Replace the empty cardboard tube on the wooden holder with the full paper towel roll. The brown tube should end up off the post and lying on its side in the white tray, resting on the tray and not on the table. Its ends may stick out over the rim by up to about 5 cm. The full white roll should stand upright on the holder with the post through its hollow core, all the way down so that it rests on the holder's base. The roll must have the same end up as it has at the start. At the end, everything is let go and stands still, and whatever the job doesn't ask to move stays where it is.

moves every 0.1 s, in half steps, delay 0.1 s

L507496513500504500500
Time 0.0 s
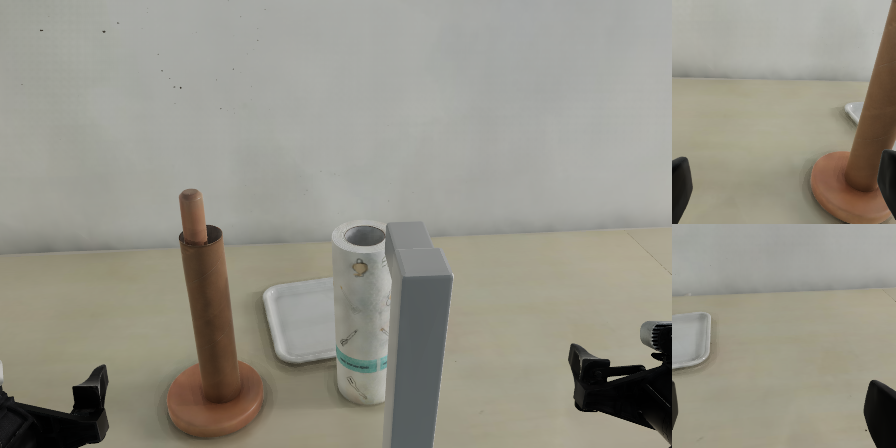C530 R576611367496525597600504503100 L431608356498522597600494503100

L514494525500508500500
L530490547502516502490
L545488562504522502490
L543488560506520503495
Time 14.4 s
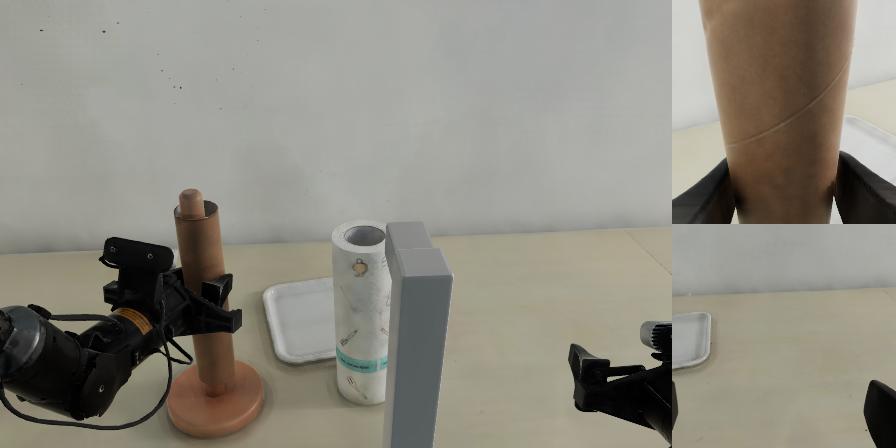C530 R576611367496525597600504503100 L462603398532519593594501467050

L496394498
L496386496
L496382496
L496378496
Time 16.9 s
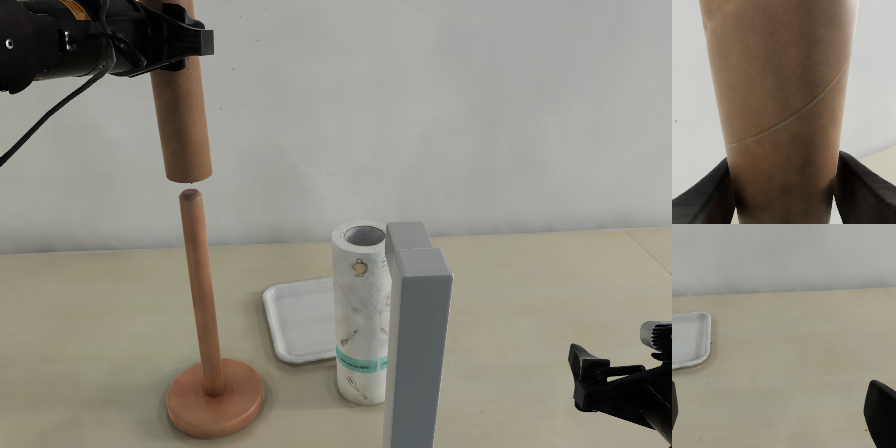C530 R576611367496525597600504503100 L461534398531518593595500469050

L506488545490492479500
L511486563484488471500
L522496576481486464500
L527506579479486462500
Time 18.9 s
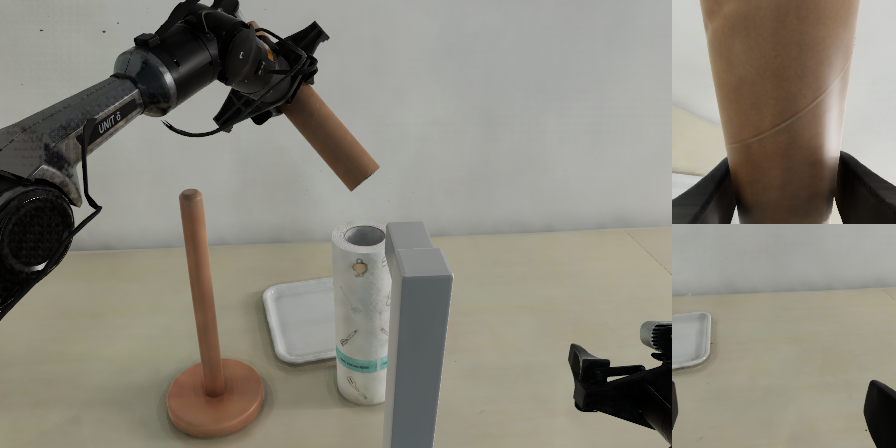C530 R576611367496525597600504503100 L488565437525549583573434518050

L529546511485494489500
L528548506485494489500
L532556507483492487500
L538568507479488482500
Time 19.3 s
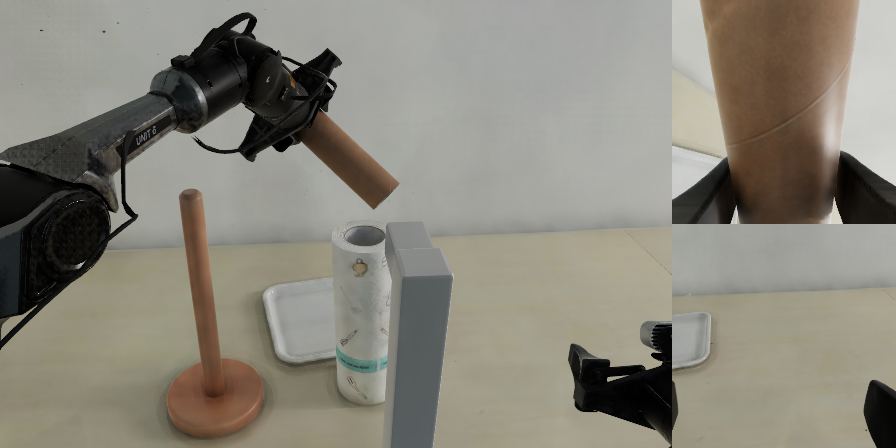C530 R576611367496525597600504503100 L492574440524555580567431528050

R494498505500496500500 L538580507475488482500
R487496511500492500500 L534584505473486484500
R483496515500490500500 L530580505475486484500
R466492525500484500500 L528580500475486484500
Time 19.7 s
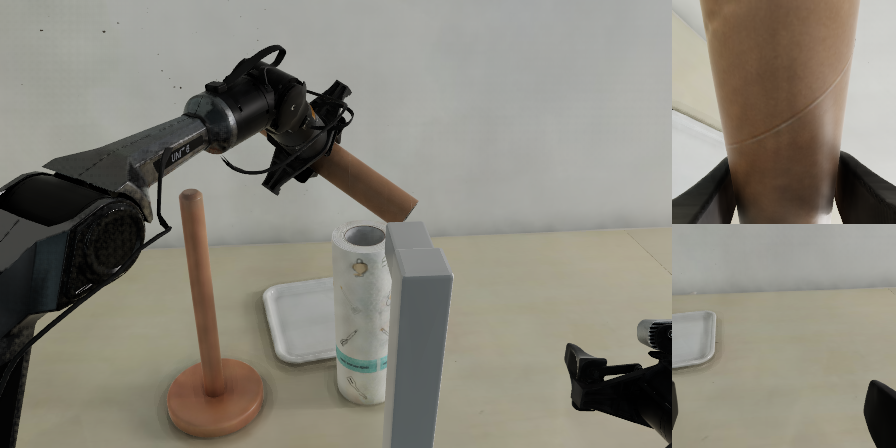C530 R575610368493525596600505506100 L496589442522564573557431544050

R453490534498478498500 L528580498475486484500
R445486537500474498500 L526578498475486484500
R436482541502472496500 L522578496475484484500
R428480544504470496500 L519578494475484484500
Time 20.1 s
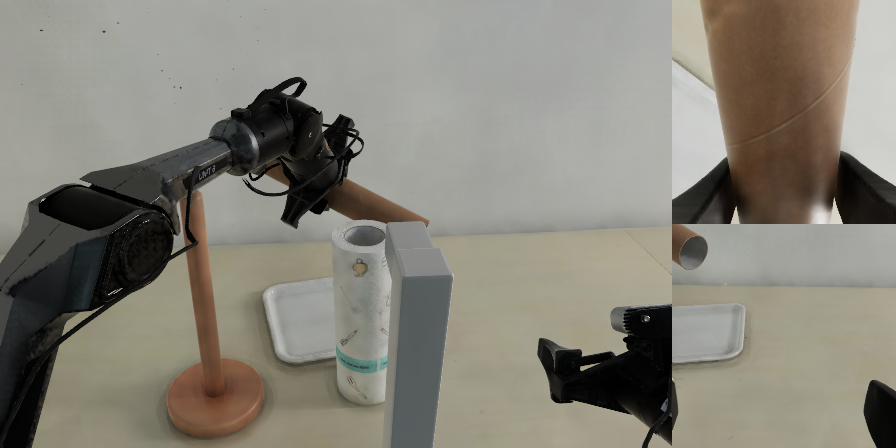C530 R566611373479529593598504520100 L499603443521572566546433558050

R424476546506470499500 L517578493475484486500
R420478543508472499500 L515576493477484486500
R416482541510472501500 L513574491477482488500
R414486541510474501500 L509572491477482488500
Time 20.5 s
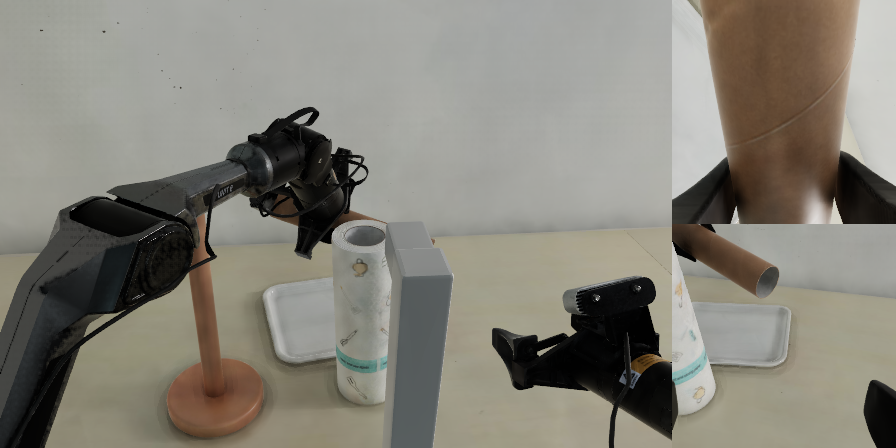C530 R553611380464530588593503537100 L500617443520579558535439571050

R439486531508482501500 L507548491483488490500
R437488527510482503500 L505548490483488490500
R430498526508480503500 L503552490483486490500
R413500527510476503500 L501562490479482488500
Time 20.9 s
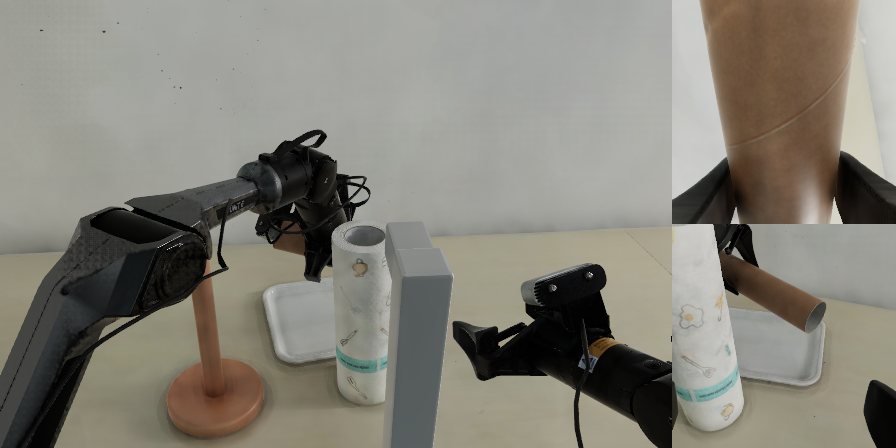C530 R541612384453528584587501549100 L501628441519584551524445580050

R434494520510482503500 L501548490483486490500
R432498518510482505500 L497552492483484492500
R428502518510482505500 L495552492483484492500
R424504518509480507500 L495554492483484490500
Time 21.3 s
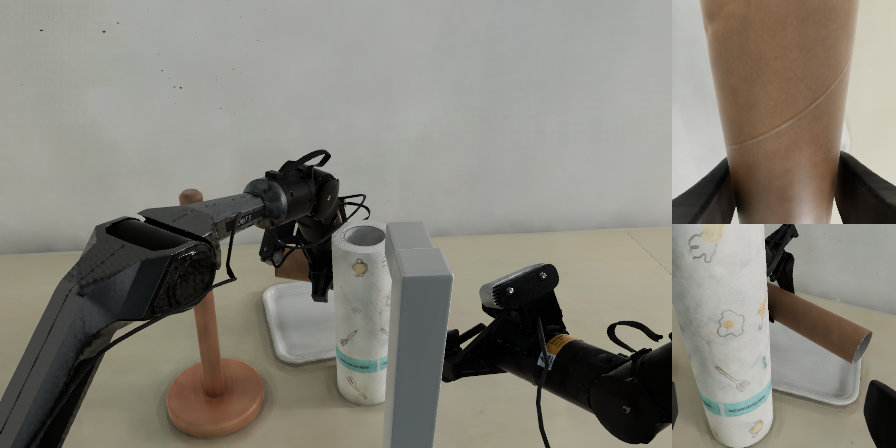C530 R532615387446527580583500556100 L501637440518587546516451586050

R441498513509484507500 L495544492485488493500
R457496510508488505500 L495538494488490495500
R467496507506492504500 L497534494492494495500
R471496506504494504500 L499530494494494496500
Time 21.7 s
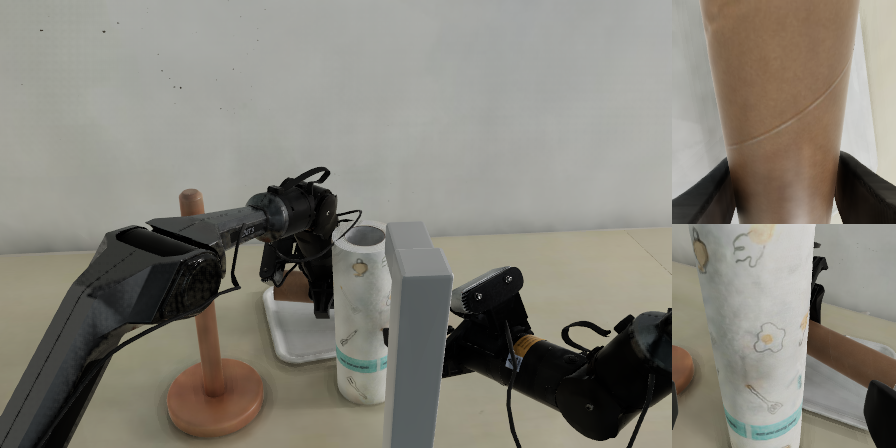C530 R525616389440523577579500561100 L500644439518590541509457590050

R476496504504494504500 L498528496494496497500
R479496506504496504500 L496526496494496497500
R483496507 L496524496
R486494505 L498518498
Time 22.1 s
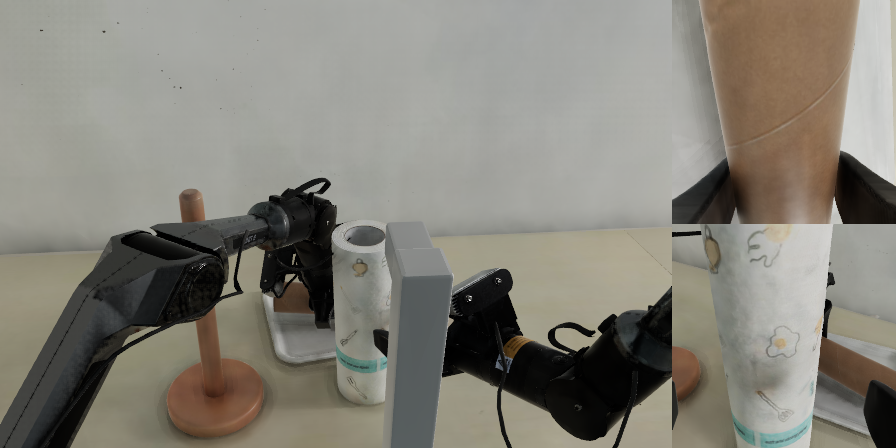C530 R522617389438522575577500563100 L500649439518590539507459591050

R492492503 L500516498
R494492503 L498520496
R494492503 L499518494
R494492503 L499516494
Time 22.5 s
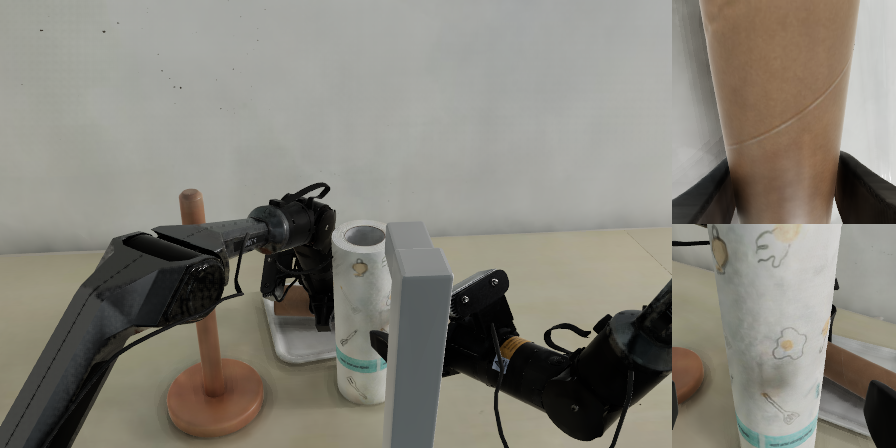C530 R521616389438522575577500564100 L500650440519590540506458591050

R496494504 L497514492
R498498504 L497514492
L497514492
L497514492
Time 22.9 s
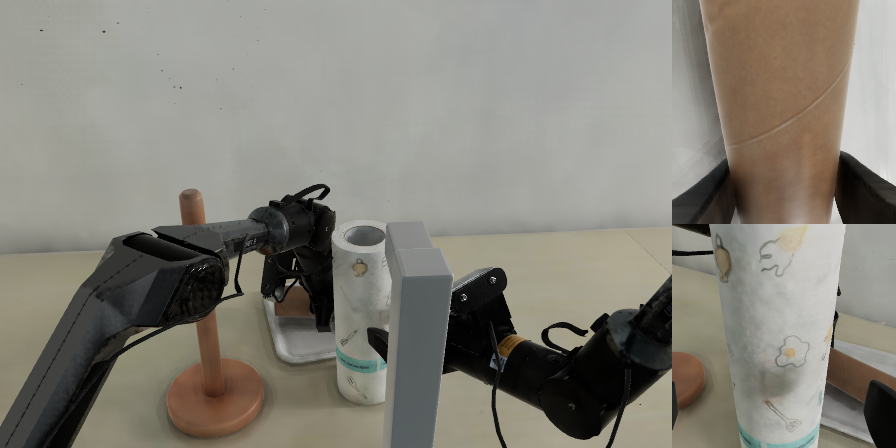C530 R521616389437521575577500564100 L500650440519590540506458591050

L497512492
L497510492
L499508494
L499504494
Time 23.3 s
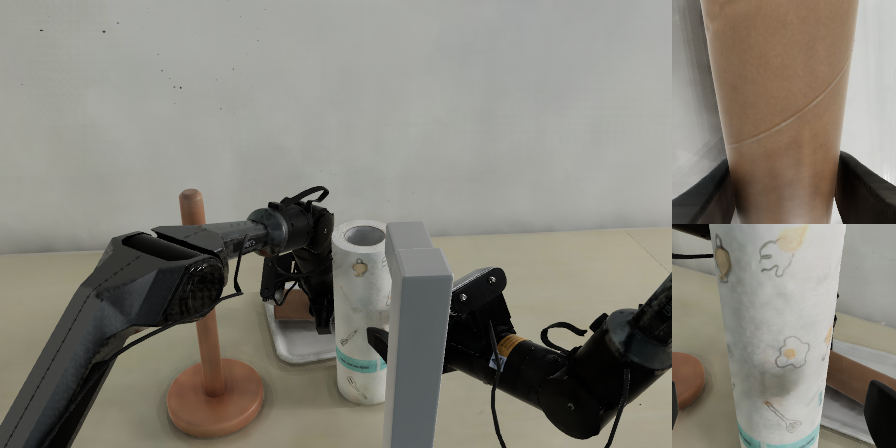C530 R521616389437521575577500564100 L500651439519590540505459591050

L499504494
L498504496
L498504496
L498504496
L498504498
L498504498
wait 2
L498502498500500500522
L498502498500500500522
L502498502500498500513
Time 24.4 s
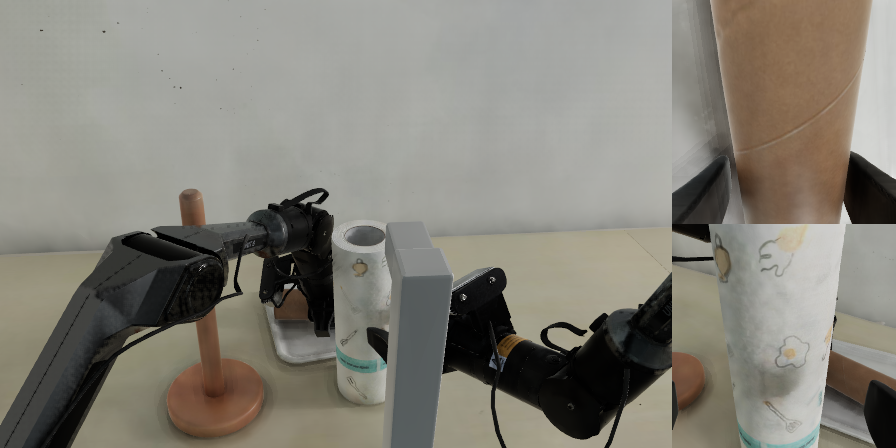C530 R521616389437521575577500564100 L499652438518591538506460591069

L503494506
L501494506
L501494506
L501494506
